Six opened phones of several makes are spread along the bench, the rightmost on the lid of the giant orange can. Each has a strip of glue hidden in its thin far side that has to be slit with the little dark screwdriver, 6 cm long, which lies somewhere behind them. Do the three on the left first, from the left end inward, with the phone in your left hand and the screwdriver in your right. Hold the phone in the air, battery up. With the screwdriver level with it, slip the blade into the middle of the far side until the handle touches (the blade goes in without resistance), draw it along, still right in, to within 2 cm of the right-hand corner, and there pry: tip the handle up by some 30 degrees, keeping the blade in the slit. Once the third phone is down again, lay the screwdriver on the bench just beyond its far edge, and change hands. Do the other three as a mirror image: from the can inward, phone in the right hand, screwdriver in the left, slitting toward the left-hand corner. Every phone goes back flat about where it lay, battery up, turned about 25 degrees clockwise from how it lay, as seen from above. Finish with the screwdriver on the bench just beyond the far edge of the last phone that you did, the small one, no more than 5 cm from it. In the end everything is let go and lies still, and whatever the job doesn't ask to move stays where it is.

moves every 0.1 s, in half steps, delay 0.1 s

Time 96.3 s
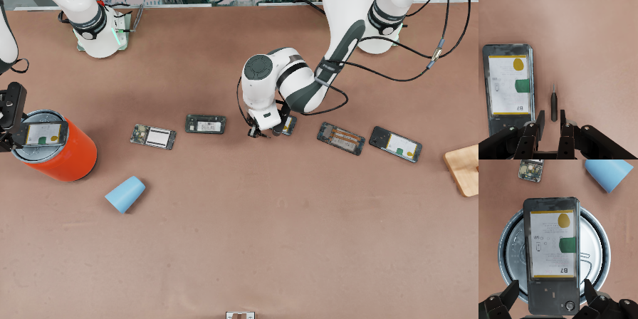C571 R343708343501600502504502400089e358593451 L511756366505600498462500408025e586617419

R500520493 L491534502
R501518492 L491532502
R500518490 L492530499
R498518491 L492528499
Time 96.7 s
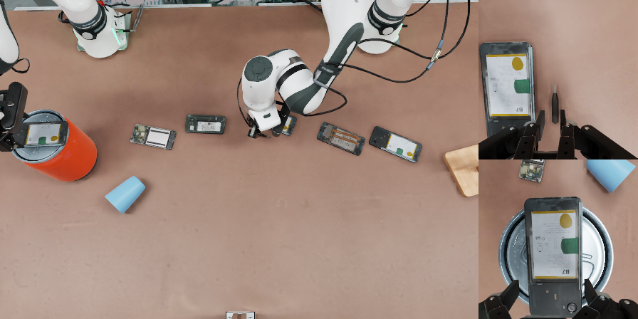C571 R343708343501600502504502400089e358593451 L511758366505600499461501408025e586618418

R500518493 L492528499
R499514496 L492528499
R499510496 L492526496
R499504496 L492524496
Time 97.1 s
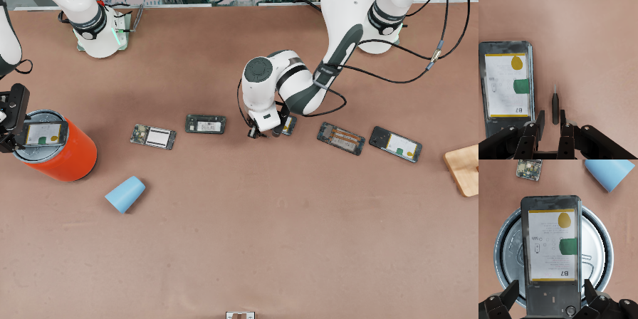C571 R343710343500600500504500400089e358593450 L511759366505600499461501408025e586618418

L492524496
L492522496
R500496497 L492522496
R500496497 L492520496
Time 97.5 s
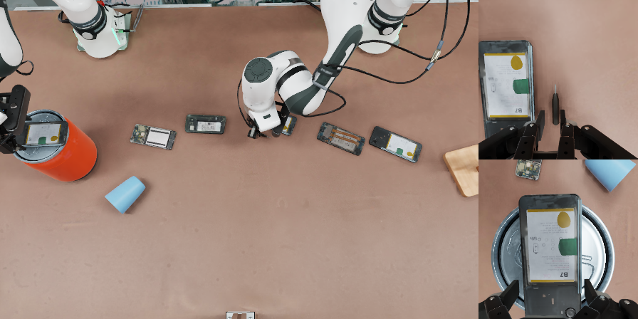C571 R343711342500600500504500400089e358594450 L511759366505600499462501408025e585619418

R500496497 L492514496
R500496497 L492508493
R500496497 L494504495
L498504497
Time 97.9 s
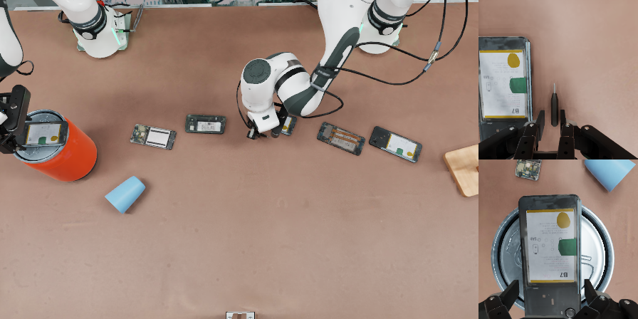C571 R343711342500600500503500400089e358594450 L510761366505600498462500407025e584620418

L502504499
L503504500
L503504500
L503504500
L503504500
L503502500
R500500503500500500494 L503500500
R500500503500500500494 L501500502
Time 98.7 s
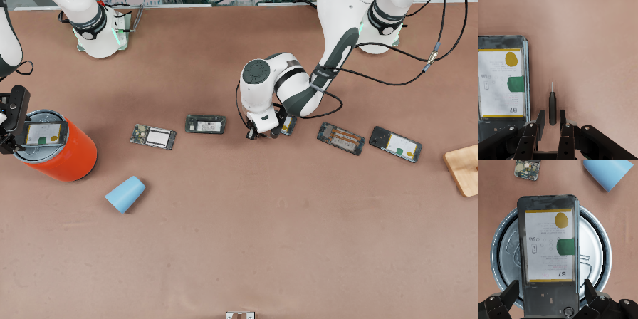C571 R343710342500600500503500400089e358594450 L510761366505600498462500407025e584620418

R500500503500500500492 L501498502500498500492
L501498502500498500492
L501498502500498500487
L503498500500500500494
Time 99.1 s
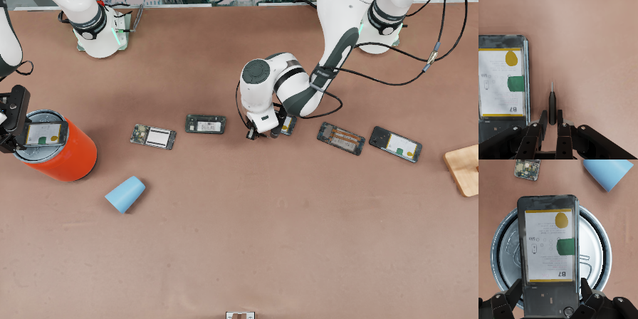C571 R343710342500600500503500400081e358594450 L510761366505600498463500407017e584620418

L503498500500500500488
L503498500500500500492
R500500503500500500495 L503498500500500500488
R500500503500500500495 L503498500500500500491
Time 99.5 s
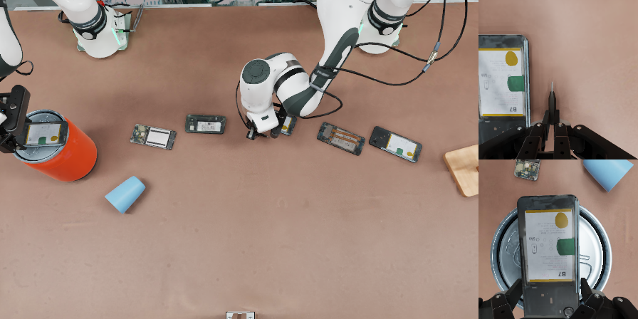C571 R343710342500600500503500400081e358594450 L510761366505600498463500407010e584620418

R500500503500500500464 L503496500500500500491
R500500500500500500468 L503494500500500500491
R500500500500500500468 L503478500
R500500500500500500468 L503464500
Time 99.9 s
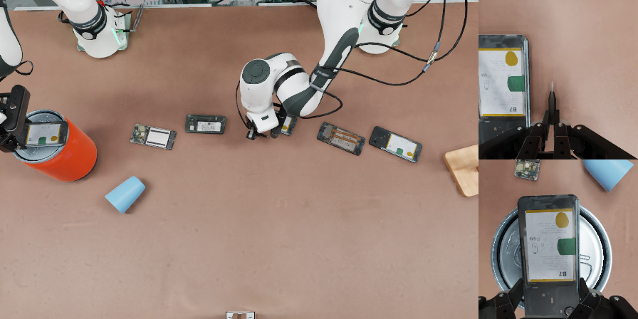C571 R343710342500600500503500400076e358594450 L510761366505600498463500407010e584619418

R500498500 L501438502500502500491
R500496500 L504412502499504498491
R502484503 L504394505496518495491
R505474504500498500490 L504386509493530490491
R527458513500492500490 L504394509488550484491
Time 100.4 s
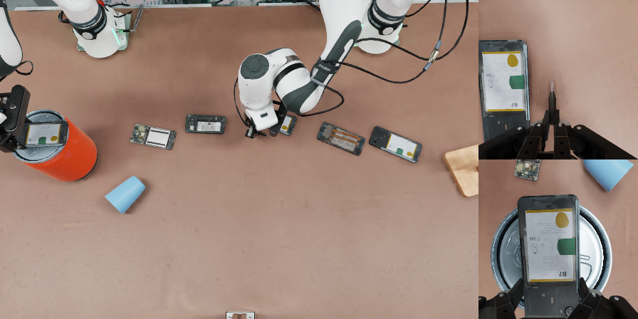C571 R343710342500600500503500400076e359593450 L509752364506600495458498409010e585616421

R549444519500488500490 L504406509482564479491
R588440532498478501490 L502420509478574474491
R621442545496470501490 L502428509479580471491
R648452559496462501490 L503430508479582468491
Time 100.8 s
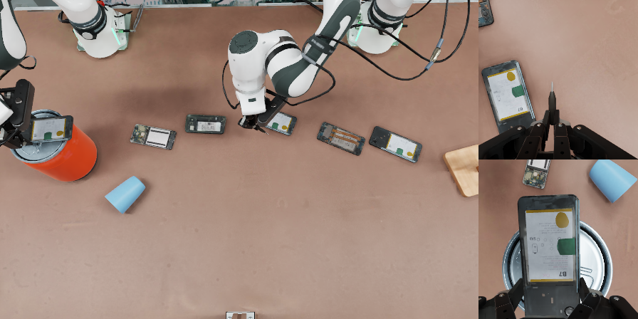C571 R351706344500600502509502400076e359593453 L508743364512598483433495426010e586612426

R664464573496458501490 L506428505478582467491
R667472581497458500490 L510426503477582465491
R663476583497458500490 L512424506475582463491
R658480579497458500490 L514424509474580462491
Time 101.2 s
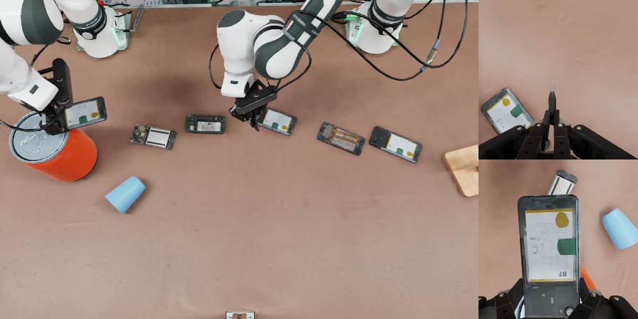C571 R380702354500600502533502405076e362593463 L505735362517591462406502465010e585610431

R656482576494458499490e513504558 L517424510473580460491
R656490573494456499490e513504545 L517424510472578459491
R655498572496454501490 L520424510471578457491
R654506570497452500490 L520424510469576455491
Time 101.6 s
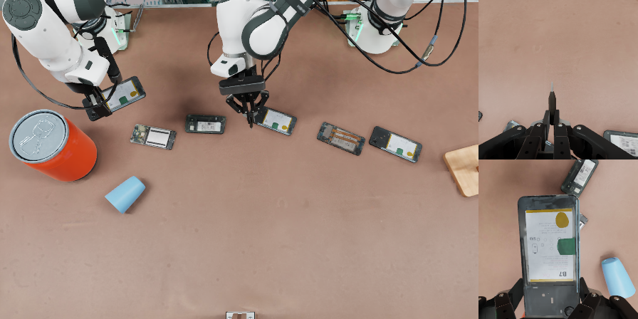C571 R403701363500600502550502413076e364593467 L504728361514582444401516499010e586607435

R655514565496452498490 L520422510468574454491
R656520559498452497490 L516426508465574453491
R662526551498452497490 L514428505465572453491
R654526540499454496490 L507436502464570452491
